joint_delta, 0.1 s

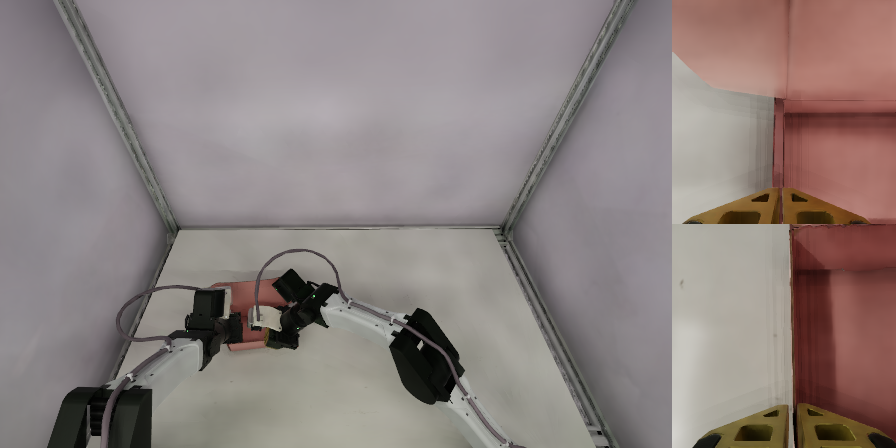R joints 50 145 120 -35 -28 -38, 325 203 40, -8 65 -75, 100 10 -2, 1. L joints -2 83 39 -8 -4 -7, 355 306 68, 61 6 -79, 10 -99 1, 0. Camera -73 42 861, 70 -2 -71, -1 -100 1

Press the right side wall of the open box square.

R500500500500500500499 L500510489514497499500
